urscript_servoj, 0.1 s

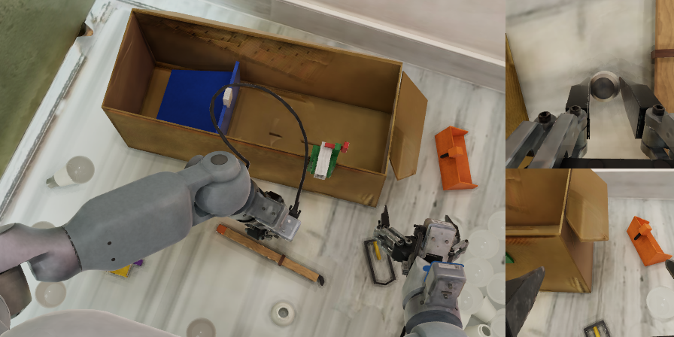R joints -92 66 21 116 22 -26 9, 414 -206 236, 80 13 -58, 14 -99 -2, 101. L joints 46 -67 23 -77 33 18 52, 361 1 39, 7 -37 -93, -97 19 -15, 25. Camera 110 -14 1211, 29 9 -95, 30 -95 0
servoj([-1.6025, 1.1539, 0.3742, 2.0163, 0.3890, -0.4501, 0.1586]) # right
rq_move(0) # right
servoj([0.8014, -1.1713, 0.3945, -1.3407, 0.5678, 0.3074, 0.9126]) # left
rq_move(192) # left

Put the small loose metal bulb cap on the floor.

servoj([0.7944, -1.2045, 0.4053, -1.2545, 0.5726, 0.2667, 0.8786]) # left
rq_move(229) # left
